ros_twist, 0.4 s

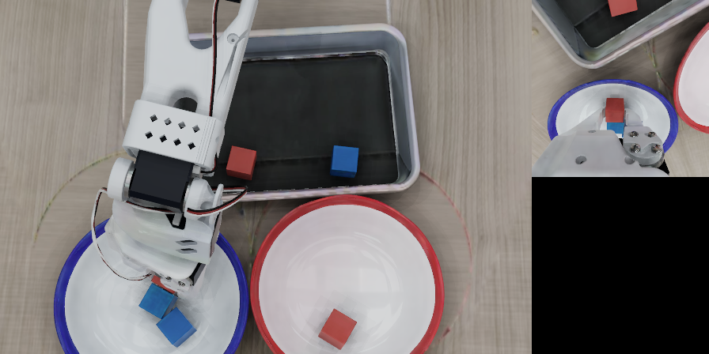R 304 -69 26, 21 -8 -98, 44 90 2, 18. Camera 375 -2 628, -24 0 -97, -1 100 0

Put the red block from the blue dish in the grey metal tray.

twist: {linear: {x: -0.022, y: 0.014, z: 0.066}, angular: {x: 0.01, y: 0.02, z: 0.00}}
gripper: {position: 0.000}
